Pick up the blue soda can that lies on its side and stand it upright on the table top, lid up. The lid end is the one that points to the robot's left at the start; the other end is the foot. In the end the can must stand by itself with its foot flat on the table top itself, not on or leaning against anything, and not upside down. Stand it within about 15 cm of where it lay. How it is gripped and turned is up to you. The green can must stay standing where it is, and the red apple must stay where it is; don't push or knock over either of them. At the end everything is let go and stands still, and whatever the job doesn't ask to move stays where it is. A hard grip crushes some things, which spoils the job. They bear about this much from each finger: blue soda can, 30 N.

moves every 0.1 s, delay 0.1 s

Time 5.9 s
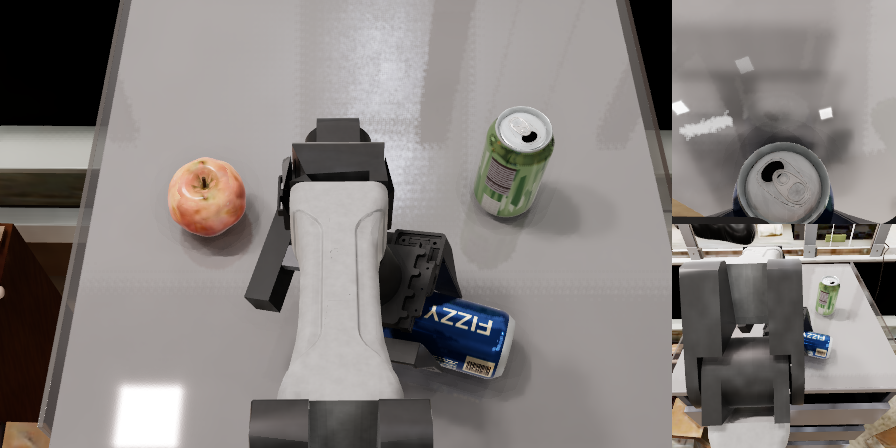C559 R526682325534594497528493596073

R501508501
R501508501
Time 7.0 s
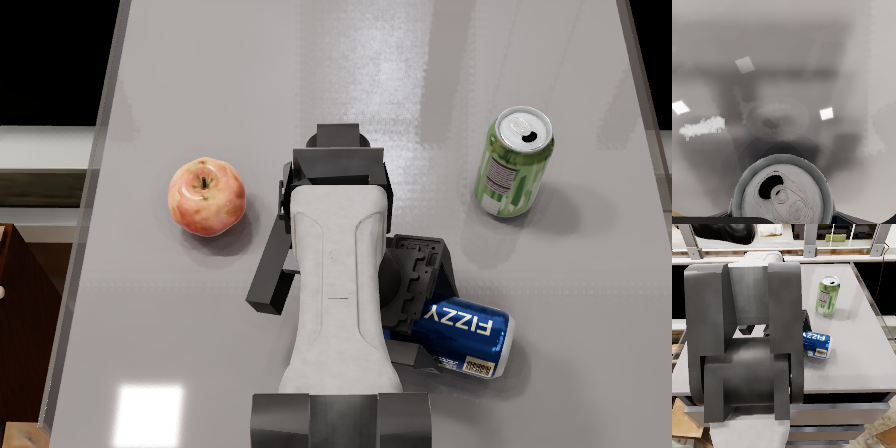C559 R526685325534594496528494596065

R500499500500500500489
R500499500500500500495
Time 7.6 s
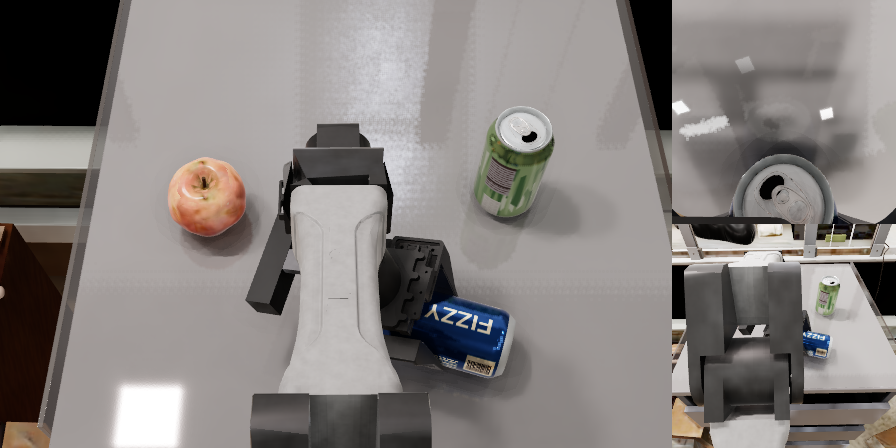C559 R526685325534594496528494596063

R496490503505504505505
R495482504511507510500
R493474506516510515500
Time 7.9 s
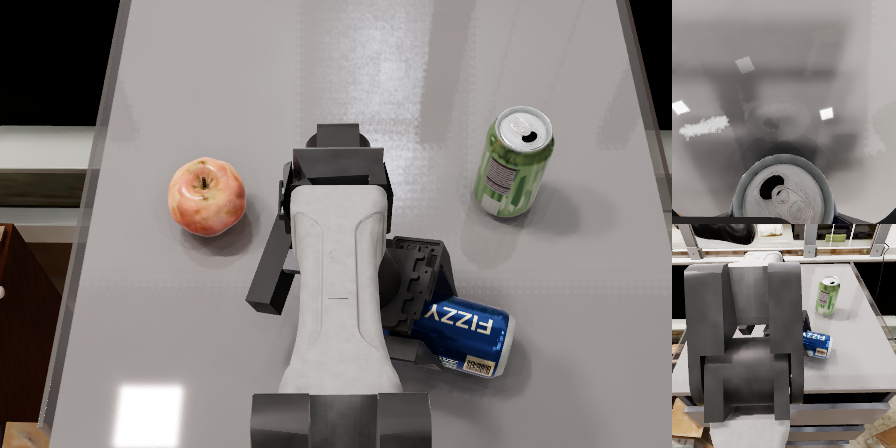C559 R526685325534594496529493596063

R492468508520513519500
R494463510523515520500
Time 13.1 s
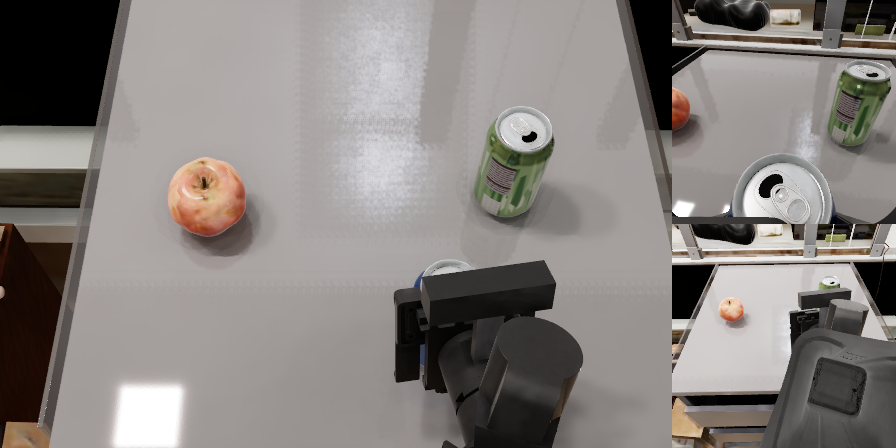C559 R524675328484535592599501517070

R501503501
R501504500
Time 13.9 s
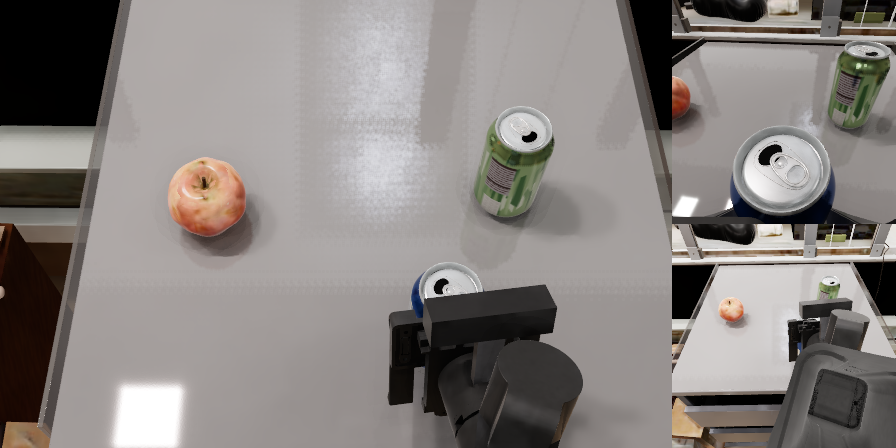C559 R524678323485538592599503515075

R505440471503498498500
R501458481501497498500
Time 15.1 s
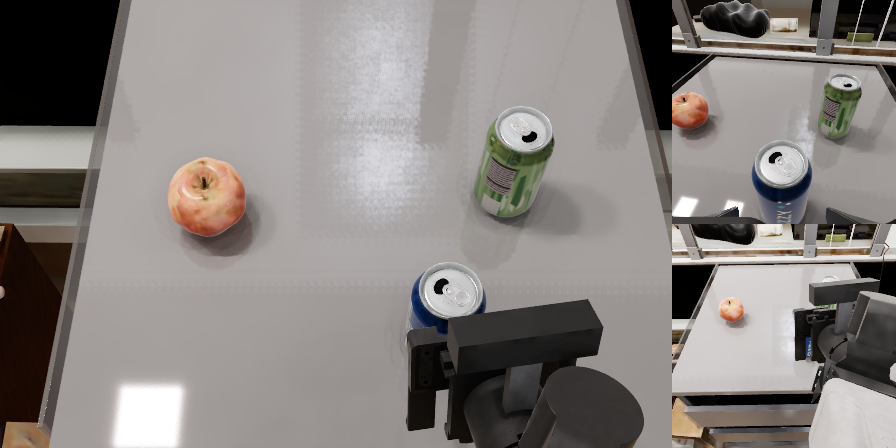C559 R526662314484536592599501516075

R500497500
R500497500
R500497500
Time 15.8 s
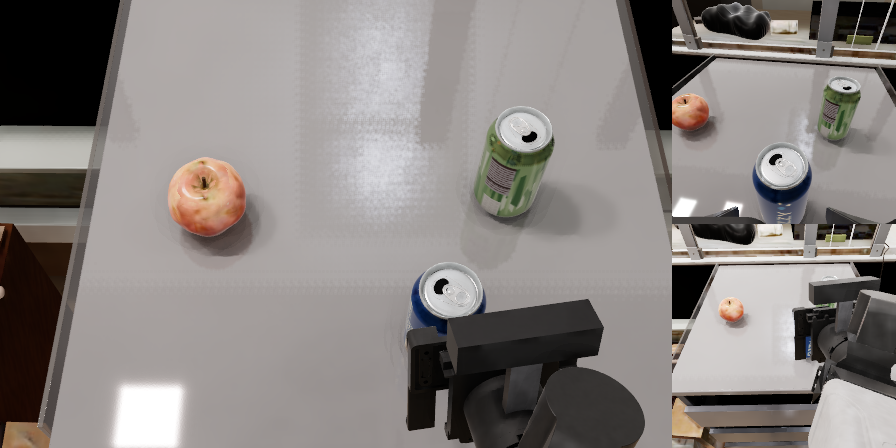C559 R526661314485535592599501516075

hold
hold
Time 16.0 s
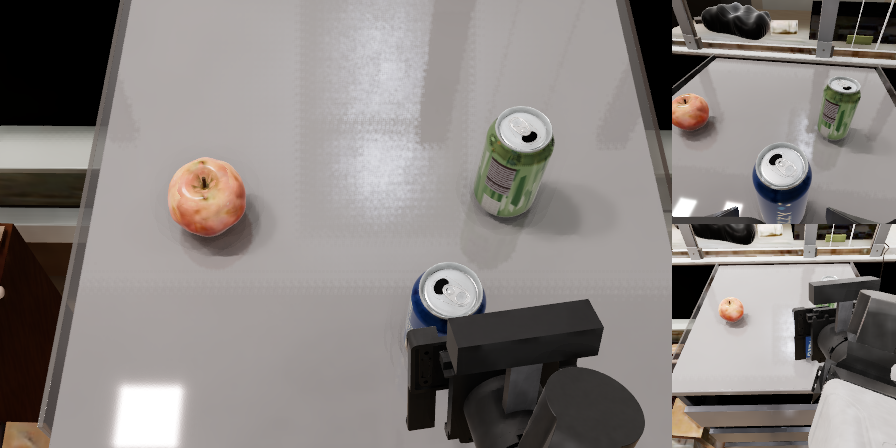C559 R526661314485535592599501516075

hold
hold
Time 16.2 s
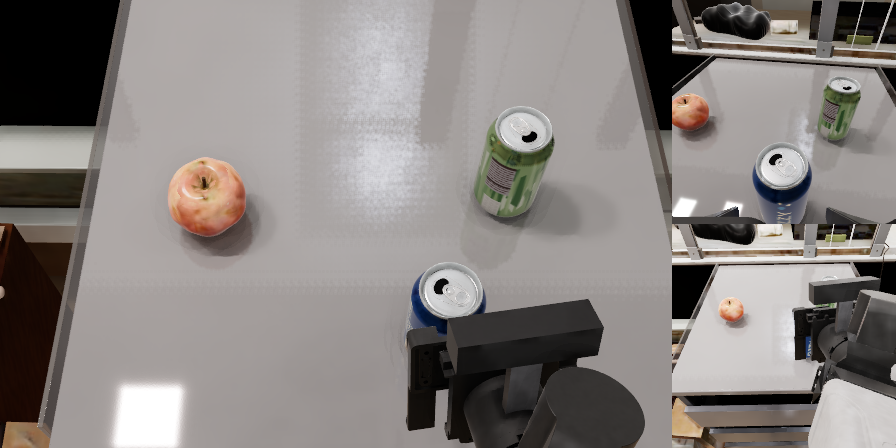C559 R526661314485535592599501516075

hold
hold
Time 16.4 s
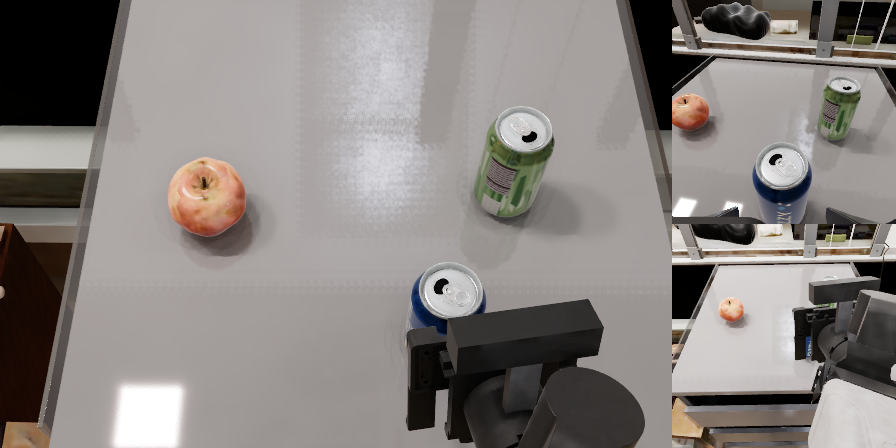C559 R526661314485535592599501516075

hold
hold
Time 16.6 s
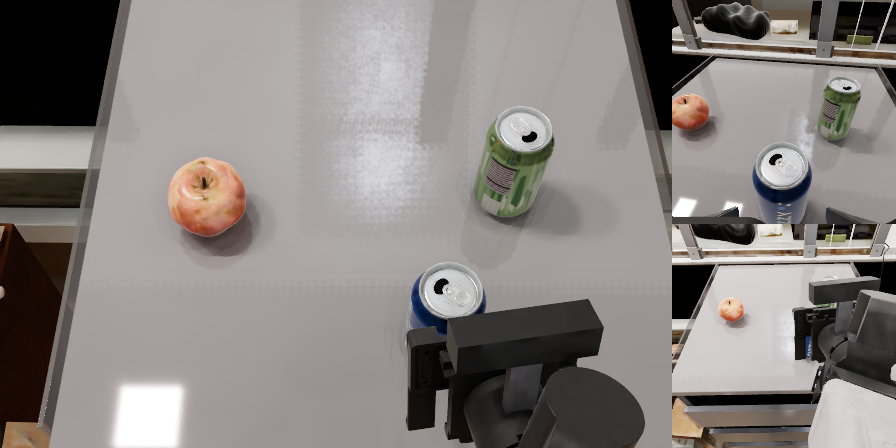C559 R526661314485535592599501516075

hold
hold
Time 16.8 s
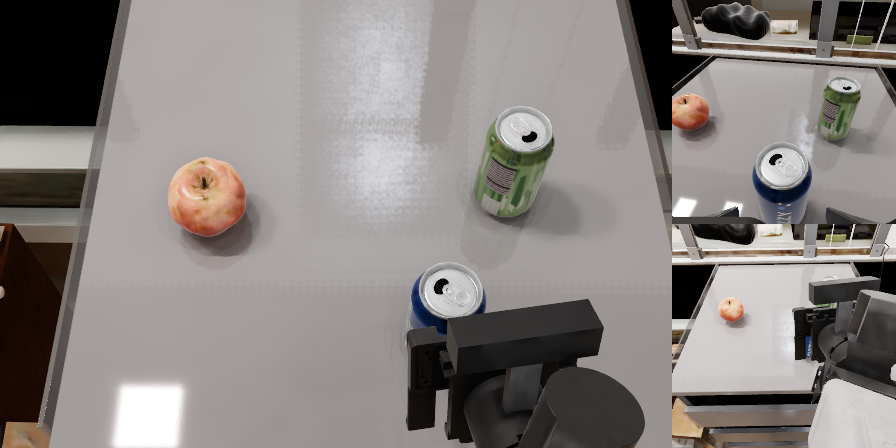C559 R526661314485535592599501516075

done
